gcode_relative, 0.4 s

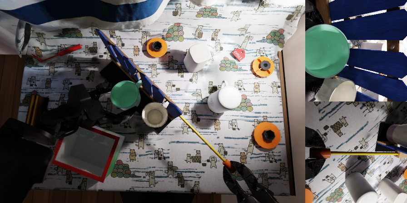R 48 -205 114, 54 17 -83, 68 -67 31, 20. L 262 114 91, 41 -72 -56, -83 -54 9, 84. Camera 157 24 691, 15 2 -99, 2 -100 -1

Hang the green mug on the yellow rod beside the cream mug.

T1 G91 G1 X0.0 Y0.0 Z0.0 A0.0 B0.0 C0.0 S15.5
T2 G91 G1 X7.0 Y-7.1 Z-0.1 A0.0 B0.0 C0.0 S42.8
